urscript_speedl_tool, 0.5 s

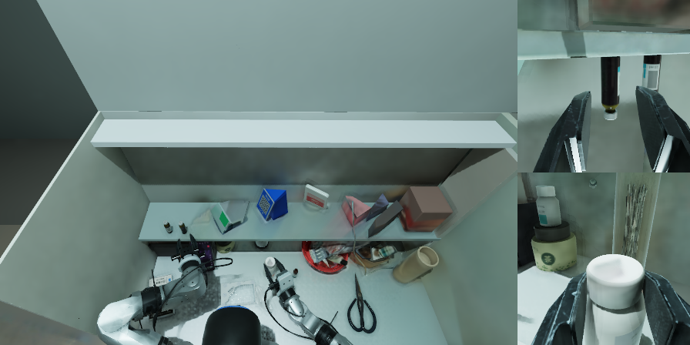R 49 900 352, -47 -2 88, 88 -1 47, 35. L -226 760 375, -36 27 89, -93 -1 -37, 29. Camera 990, 1 76 65, 100 -1 0

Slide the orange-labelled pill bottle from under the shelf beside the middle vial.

speedl(in_tool([0.000, 0.009, -0.025, 0.14, -0.01, 0.00]), a=5) # right
rq_move(188) # right
speedl(in_tool([0.000, 0.000, 0.000, 0.00, 0.00, 0.00]), a=5) # left
rq_move(161) # left
